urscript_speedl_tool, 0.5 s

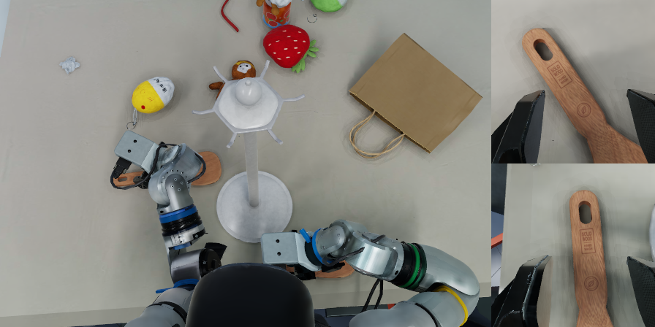R 39 824 166, -59 80 -6, -9 1 100, 50. L -210 827 355, -54 80 28, 42 -3 91, 53. Camera 869, -2 91 40, 100 2 0

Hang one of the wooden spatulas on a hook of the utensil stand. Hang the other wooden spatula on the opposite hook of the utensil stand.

speedl(in_tool([-0.023, 0.001, 0.036, 0.00, 0.00, 0.00]), a=5) # right
rq_move(101) # right
speedl(in_tool([-0.011, -0.002, 0.018, 0.40, -0.02, -0.43]), a=5) # left
rq_move(91) # left
